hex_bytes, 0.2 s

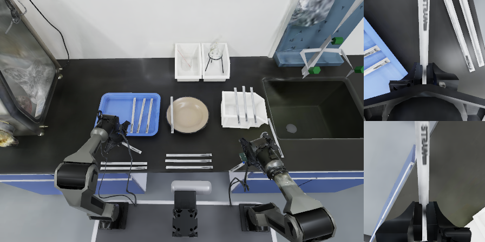R 284 858 297, 17 97 16, -49 -6 87, 4. L -299 893 394, -8 99 7, -48 3 -87, 5. Camera 970, -1 87 49, 100 1 0

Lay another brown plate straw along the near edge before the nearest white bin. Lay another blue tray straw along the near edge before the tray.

80C7AF8DB8507FE94CFFF87D8BA83E7DE80D6ADFFF
